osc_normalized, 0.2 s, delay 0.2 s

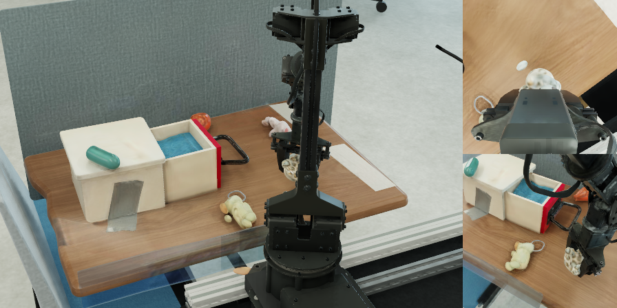R 252 -113 66, -2 1 -100, -63 -78 0, 43. Camera -651 341 725, 79 -29 -53, -34 -94 1

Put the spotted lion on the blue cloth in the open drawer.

[0.076, 0.127, 0.078, 0.010, 0.009, -0.084, -0.31]
